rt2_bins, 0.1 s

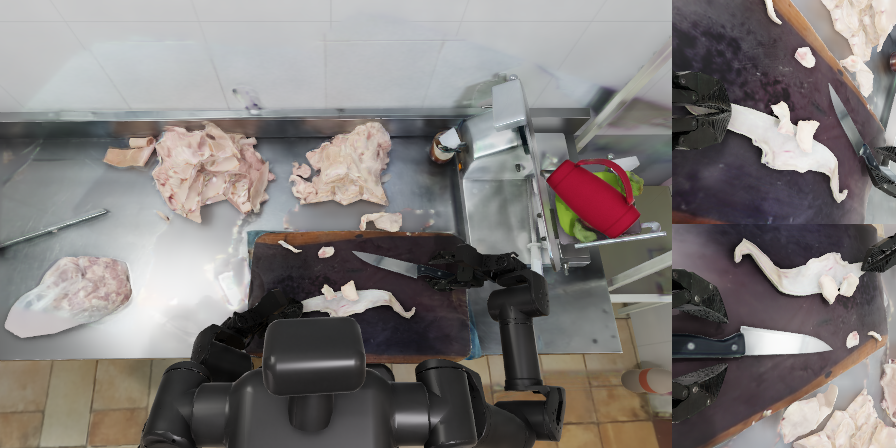R 357 -315 54, 16 64 -75, 97 -24 0, 49. L 261 54 52, 36 -57 -74, -85 -53 0, 0. Camera 28 -32 1343, 35 -1 -94, -1 -100 1

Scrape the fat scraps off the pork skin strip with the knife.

0 128 129 127 128 128 128 123 128 128 128 128 128 128 255
